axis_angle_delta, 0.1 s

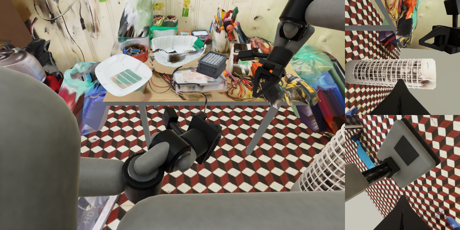R 465 -200 163, -40 43 -81, 55 -60 -59, 0. L 336 -55 163, 66 -69 -31, 18 -26 95, 0. Base. Camera 63 62 500, 69 -1 -73, -2 -100 -1

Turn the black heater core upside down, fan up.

right position: 0.0 0.0 0.0; rotation: -0.89 0.28 -0.37 0.2
left position: 0.0 0.0 0.0; rotation: -0.56 -0.76 -0.33 0.1
base: 0.8 -0.3 0.4
